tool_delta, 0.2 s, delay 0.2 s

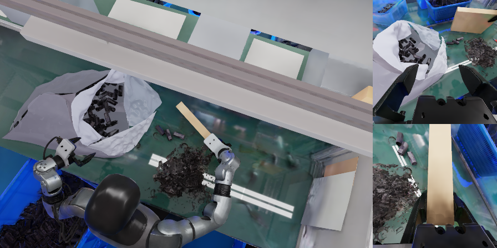R 104 1054 253, -28 76 59, 74 -22 63, 32. L -395 960 215, 56 57 60, 72 1 -69, 82. Camera 1181, -1 95 30, 100 1 0

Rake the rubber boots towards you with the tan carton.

R475523466484493552468 L500500500
